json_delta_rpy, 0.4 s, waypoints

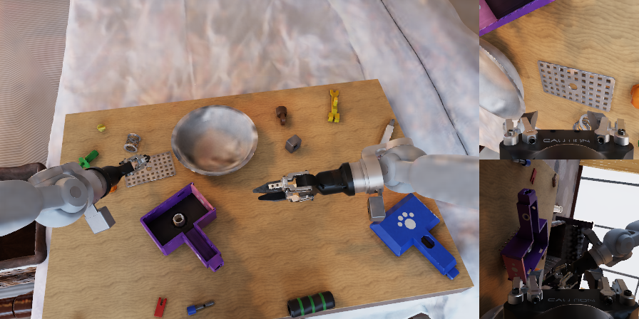R 451 -50 254, -6 97 -25, -19 23 95, 58. L 591 253 152, 69 -22 -69, -17 88 -45, 69. Camera 86 -6 977, 53 0 -85, 0 -100 0

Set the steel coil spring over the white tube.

{"right": {"position": {"x": -0.2, "y": 0.2, "z": -0.2}, "rotation": {"roll": -0.1, "pitch": 0.0, "yaw": 0.1}, "grip": 0.59}, "left": {"position": {"x": 38.2, "y": 64.5, "z": -35.0}, "rotation": {"roll": -1.6, "pitch": -17.8, "yaw": -7.2}}}
